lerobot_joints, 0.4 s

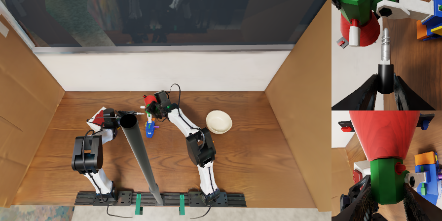R joints 29 119 99 -27 -19 59, 464 70 179, 40 60 -69, -20 -68 -70, 40. L joints 4 105 51 24 36 94, 468 183 133, 74 -54 -41, -47 2 -88, 20. Camera -91 -44 1017, 55 2 -83, 1 -100 -1
{"right_j1.pos": 28.8, "right_j2.pos": 118.7, "right_j3.pos": 98.9, "right_j4.pos": -26.7, "right_j5.pos": -19.5, "right_j6.pos": 58.7, "right_grip.pos": 41, "left_j1.pos": 3.8, "left_j2.pos": 104.7, "left_j3.pos": 50.7, "left_j4.pos": 24.5, "left_j5.pos": 36.0, "left_j6.pos": 94.3, "left_grip.pos": 20}

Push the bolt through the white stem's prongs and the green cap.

{"right_j1.pos": 28.9, "right_j2.pos": 119.7, "right_j3.pos": 98.7, "right_j4.pos": -29.6, "right_j5.pos": -19.7, "right_j6.pos": 58.3, "right_grip.pos": 0, "left_j1.pos": 3.8, "left_j2.pos": 104.7, "left_j3.pos": 50.7, "left_j4.pos": 24.5, "left_j5.pos": 36.0, "left_j6.pos": 94.3, "left_grip.pos": 0}
